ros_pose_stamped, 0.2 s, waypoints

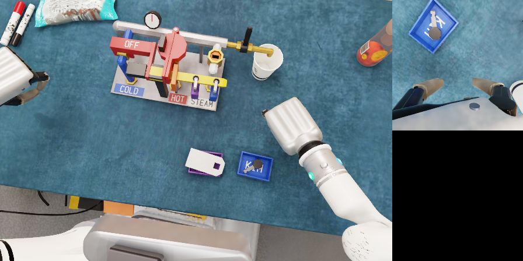R 302 -214 103, 4 -3 -100, 79 61 1, 42, tips -4 66 126, -3 130 133, -9 86 77, -27 85 72, -46 91 69. L 289 316 189, 16 -12 -98, 78 -59 20, 0, tips -2 85 129, 0 111 136, 10 86 85, 28 87 81, 46 93 78. Camera 127 -52 755, 22 4 -97, 15 -99 -1
right_pose: {position: {x: 0.3024, y: -0.2139, z: 0.1027}, orientation: {x: 0.441, y: 0.897, z: -0.004, w: 0.022}}
right_gripper: {position: 0.0423}
right_thumb: {thumb_x: -0.0037, thumb_y: 0.0659, thumb_z: 0.1263}
right_index: {index_x: -0.0025, index_y: 0.1299, index_z: 0.1332}
right_middle: {middle_x: -0.0089, middle_y: 0.0861, middle_z: 0.0770}
right_ring: {ring_x: -0.0268, ring_y: 0.0854, ring_z: 0.0721}
right_little: {little_x: -0.0458, little_y: 0.0905, little_z: 0.0689}
left_pose: {position: {x: 0.2889, y: 0.3156, z: 0.1894}, orientation: {x: 0.889, y: 0.446, z: 0.045, w: 0.092}}
left_gripper: {position: 0.0000}
left_thumb: {thumb_x: -0.0020, thumb_y: 0.0845, thumb_z: 0.1289}
left_index: {index_x: -0.0001, index_y: 0.1106, index_z: 0.1364}
left_middle: {middle_x: 0.0098, middle_y: 0.0861, middle_z: 0.0852}
left_ring: {ring_x: 0.0277, ring_y: 0.0870, ring_z: 0.0806}
left_little: {little_x: 0.0463, little_y: 0.0931, little_z: 0.0779}

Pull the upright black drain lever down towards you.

right_pose: {position: {x: 0.3946, y: -0.2132, z: 0.1538}, orientation: {x: 0.465, y: 0.885, z: 0.017, w: 0.015}}
right_gripper: {position: 0.0502}
left_pose: {position: {x: 0.2884, y: 0.3156, z: 0.1890}, orientation: {x: 0.892, y: 0.440, z: 0.046, w: 0.092}}
left_thumb: {thumb_x: -0.0020, thumb_y: 0.0838, thumb_z: 0.1292}
left_index: {index_x: -0.0001, index_y: 0.1100, index_z: 0.1361}
